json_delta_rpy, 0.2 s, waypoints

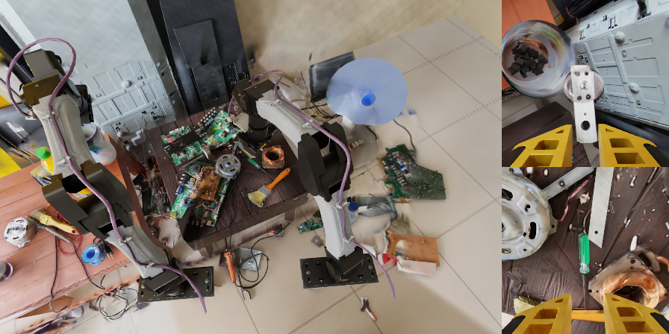R 374 -25 85, -2 7 -100, 68 -73 -6, 20. L 440 449 243, 50 30 -81, 85 3 53, 14. Camera -97 14 843, 47 -2 -88, -8 -100 -2

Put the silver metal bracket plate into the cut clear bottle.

{"right": {"position": {"x": 1.9, "y": 3.8, "z": -12.0}, "rotation": {"roll": -0.6, "pitch": 0.3, "yaw": 1.6}, "grip": 0.20}, "left": {"position": {"x": -0.7, "y": 9.0, "z": -6.9}, "rotation": {"roll": -3.7, "pitch": -0.5, "yaw": 3.5}, "grip": 0.00}}
